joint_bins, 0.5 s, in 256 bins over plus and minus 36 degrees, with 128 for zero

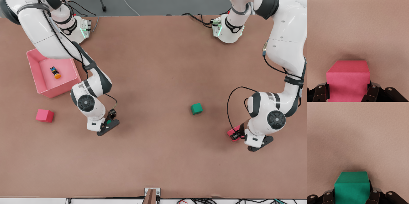R joints 15 43 11 -97 -10 139 -5, 608 -249 21, -1 0 -100, 58 -81 0, 51. L joints -3 44 -2 -93 2 135 -34, 683 479 38, -1 0 -100, 48 -88 0, 57. Camera 855 32 1062, -33 -2 -94, 0 100 -2

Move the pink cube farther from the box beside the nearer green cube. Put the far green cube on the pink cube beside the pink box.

119 101 132 118 134 109 119 29 116 110 126 117 128 121 114 45
